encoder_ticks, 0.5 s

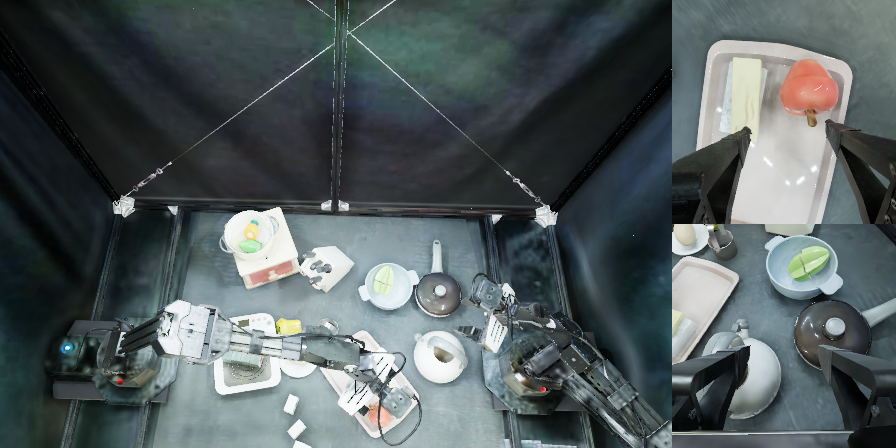R joints -57 -64 72 35 47 -46, 99 -297 137, 26 66 -70, 91 -42 -6, 59. L joints -3 36 -19 -15 54 41, -72 -103 67, -23 -31 -92, -78 62 -2, 59. Camera -222 1 1247, 44 0 -90, 2 -100 2
1395,1320,2872,2445,2581,1519,59,2015,2457,1837,1881,2658,2519,59

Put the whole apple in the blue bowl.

1395,1320,2872,2445,2581,1519,59,1990,2443,1856,1875,2641,2489,59
